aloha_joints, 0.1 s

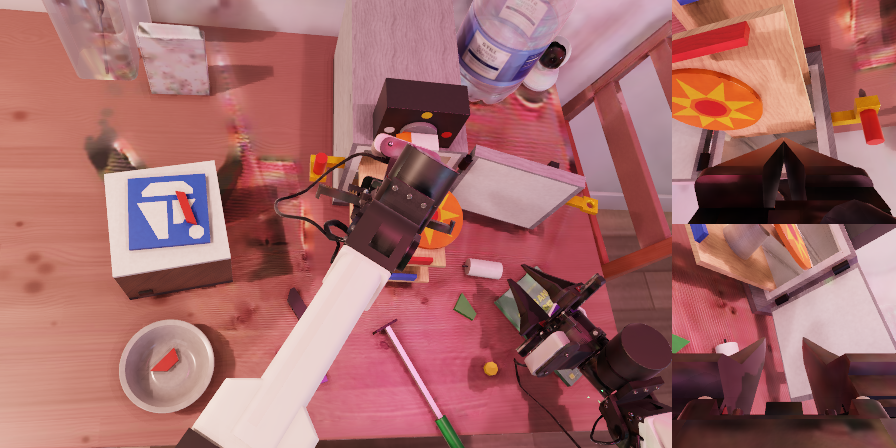R joints 6 86 19 52 -20 -64, 367 -201 122, 86 45 -25, 43 -36 83, 31. L joints -35 117 112 -47 -10 -12, 457 21 200, 59 -20 -79, 33 94 1, 0. Camera 147 201 847, 38 -16 -91, -6 -99 15
[-0.612, 2.039, 1.959, -0.822, -0.183, -0.212, 0.00, 0.105, 1.492, 0.336, 0.905, -0.351, -1.123, 0.35]

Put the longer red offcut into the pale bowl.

[-0.611, 2.035, 1.957, -0.830, -0.168, -0.211, 0.00, 0.079, 1.617, 0.355, 1.109, -0.497, -1.245, 0.34]
